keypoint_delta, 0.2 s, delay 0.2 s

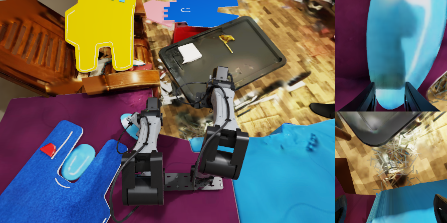R 181 710 420, 5 95 31, 99 0 -17, 98. L -117 782 308, -30 95 13, 55 6 83, 33. Camera 838, -2 88 48, 100 2 0

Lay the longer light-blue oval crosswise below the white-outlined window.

R511498505503499510509499496 L511503490507492524494498523
